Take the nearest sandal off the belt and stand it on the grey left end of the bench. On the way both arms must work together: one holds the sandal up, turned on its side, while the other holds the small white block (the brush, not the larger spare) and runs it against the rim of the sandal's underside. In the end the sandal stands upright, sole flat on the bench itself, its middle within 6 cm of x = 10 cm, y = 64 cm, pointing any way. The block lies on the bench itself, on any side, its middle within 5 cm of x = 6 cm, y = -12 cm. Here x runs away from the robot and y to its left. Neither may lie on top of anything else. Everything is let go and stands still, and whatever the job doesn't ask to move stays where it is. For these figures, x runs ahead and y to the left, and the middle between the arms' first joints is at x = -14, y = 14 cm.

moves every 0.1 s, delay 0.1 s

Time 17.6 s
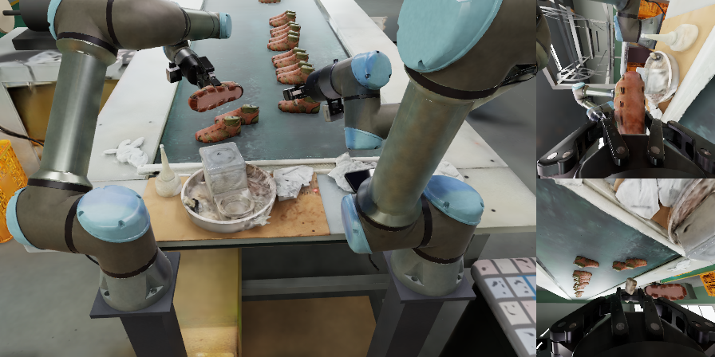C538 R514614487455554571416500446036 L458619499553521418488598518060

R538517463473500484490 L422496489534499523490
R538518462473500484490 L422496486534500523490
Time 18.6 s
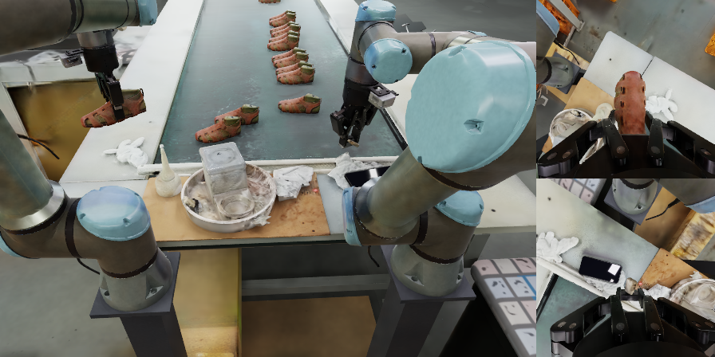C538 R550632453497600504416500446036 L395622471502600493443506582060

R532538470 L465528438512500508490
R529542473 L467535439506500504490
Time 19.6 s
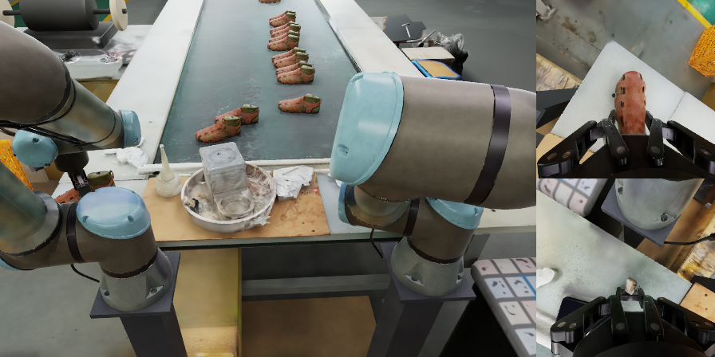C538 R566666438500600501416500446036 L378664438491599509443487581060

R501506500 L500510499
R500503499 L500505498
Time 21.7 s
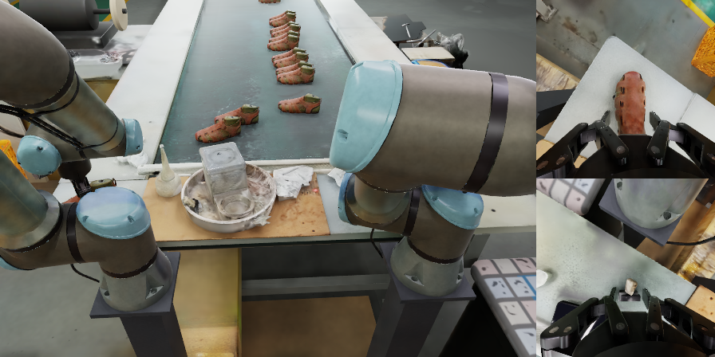C538 R567668438499600500416500446054 L378667437491599508443488581079

R501460501500500500522 L500461501500500500506
R501452501500500500532 L500452501501500500508
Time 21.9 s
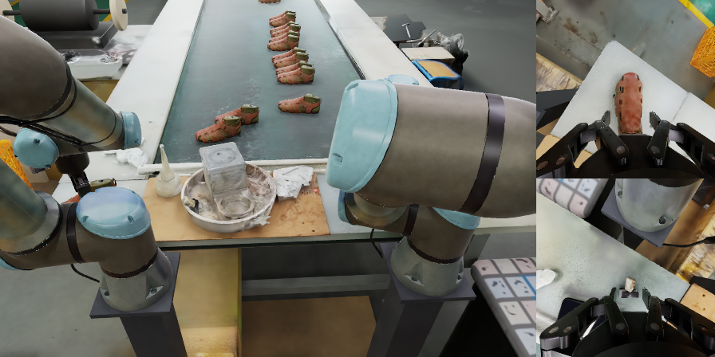C538 R567662438499600500416500446061 L378662437491599508443488581082

R500453501500500500520 L500452501
R500463501500500500511 L500463500
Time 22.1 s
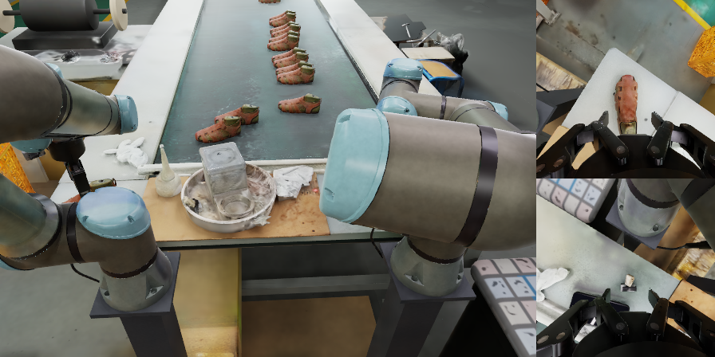C538 R567654438499600500416499446081 L378653438491599508443488581086

R500473501 L500474500
R500488500 L500489500
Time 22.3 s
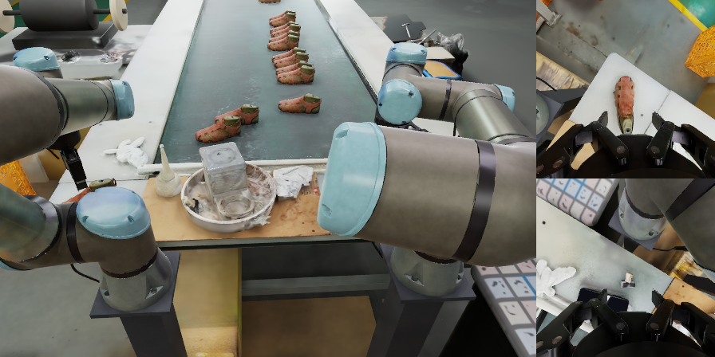C538 R567647438499600500416499446087 L378646438491599509443488581087

R500494500 L500495500
hold
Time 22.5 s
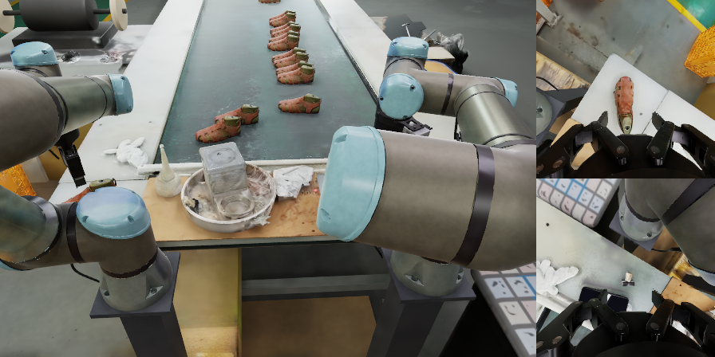C538 R567645438499600500416499446087 L378644438491599509443488581087

hold
hold
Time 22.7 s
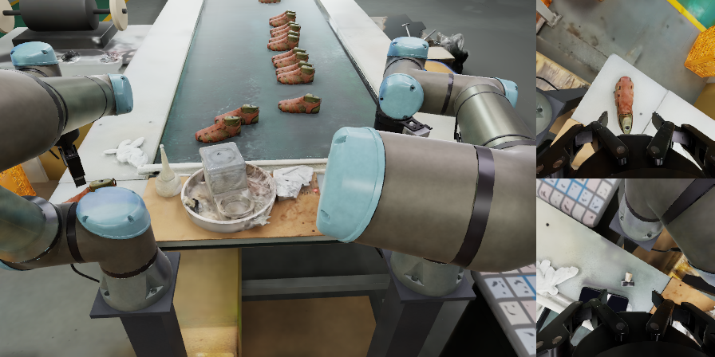C538 R567645438499600500416499446087 L378644438491599509443488581087

hold
hold
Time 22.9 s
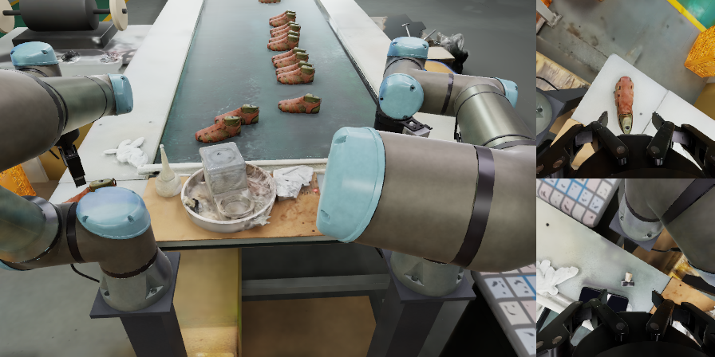C538 R567645438499600500416499446087 L378644438491599509443488581087

hold
hold
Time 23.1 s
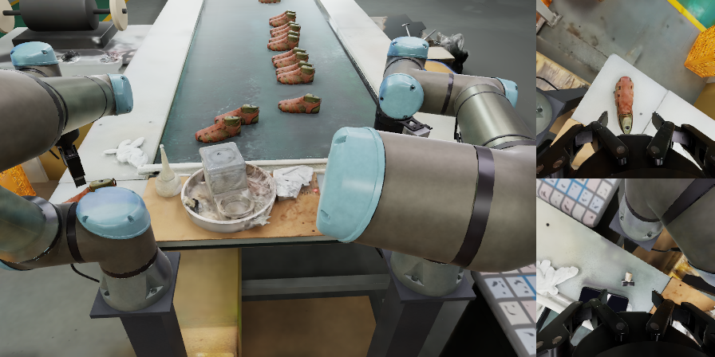C538 R567645438499600500416499446087 L378644438491599509443488581087

hold
hold
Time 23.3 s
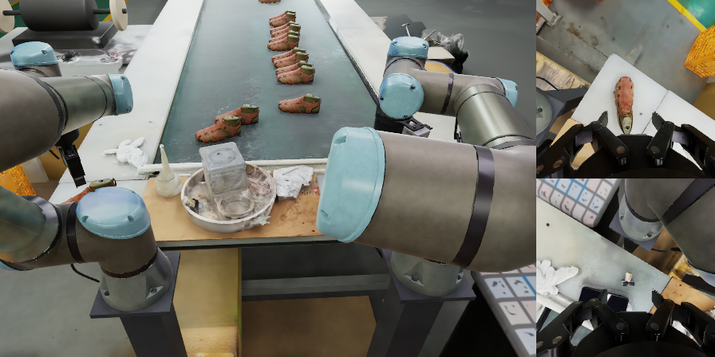C538 R567645438499600500416499446087 L378644438491599509443488581087

hold
hold
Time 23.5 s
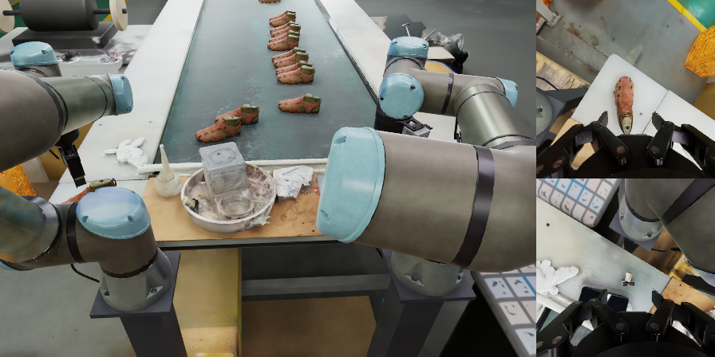C538 R567645438499600500416499446087 L378644438491599509443488581087

hold
hold
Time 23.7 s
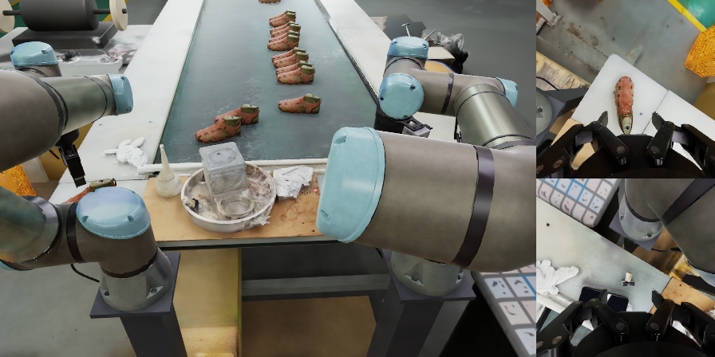C538 R567645438499600500416499446087 L378644438491599509443488581087

done
